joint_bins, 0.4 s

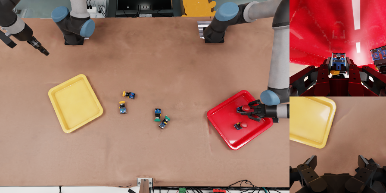R joints -204 -116 117 -88 -90 17, 323 -522 296, -4 2 -100, -65 -76 1, 85. L joints -169 -48 87 -103 -132 -55, 594 607 43, -19 -72 -67, 97 -26 0, 29. Camera 812 15 942, -33 -1 -94, 0 100 -1

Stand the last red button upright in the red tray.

128 128 128 128 128 128 255 128 129 128 127 128 128 0
